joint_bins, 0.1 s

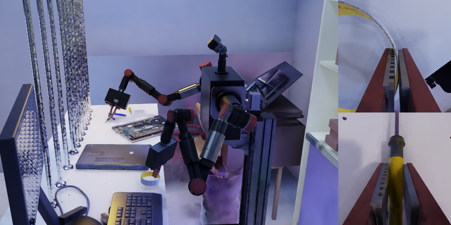R joints 156 -81 -59 -55 14 109 -98, 643 -354 36, 37 51 -78, 93 -25 27, 10. L joints -117 -61 109 -144 -58 129 -23, 383 374 38, 23 -18 -96, -62 -79 0, 3. Torso joints 661. Base. Head -14 49. Camera 397 1708 803, -5 -94 -34, -100 5 0

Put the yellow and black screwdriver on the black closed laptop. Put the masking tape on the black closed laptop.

130 130 123 128 132 129 132 0 123 128 127 129 123 130 125 0 128 128 128 128 128 128
